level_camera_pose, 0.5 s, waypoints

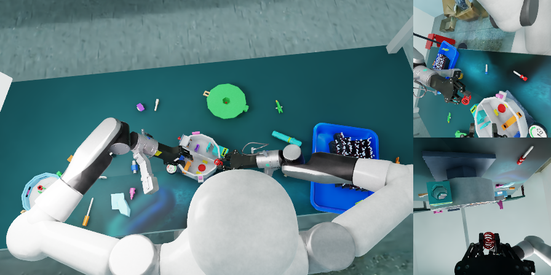R 40 1078 315, -92 39 3, -9 -15 -98, 21. L -87 1026 313, 70 72 -6, -70 65 -30, 33. Camera 1260, -1 93 36, 100 1 0
R510769329408539503491485402021 L478756328570572494430565470033

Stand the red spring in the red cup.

R510770329408539503491485402000 L495754332562577484422562497034
